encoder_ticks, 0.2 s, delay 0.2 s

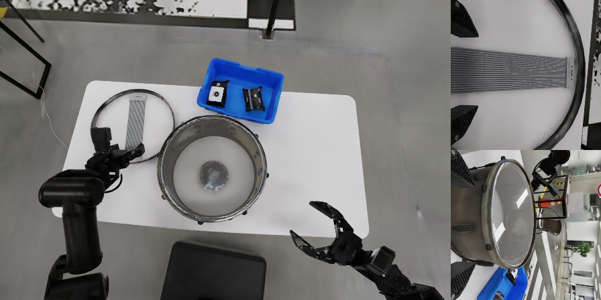R joints 47 -63 -19 -123 -46 -8 37, 344 -191 221, 46 85 -26, 88 -48 0, 92. L joints -8 18 17 -107 22 77 3, 491 426 32, 60 13 -79, 22 -98 1, 88. Camera 304 7 861, 28 5 -96, 19 -98 0
2579,1330,1834,644,1524,1962,2466,92,1957,2250,2246,827,2302,2920,2080,88

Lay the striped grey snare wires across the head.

2579,1330,1834,644,1524,1962,2465,92,1974,2270,2231,852,2352,2881,2115,88
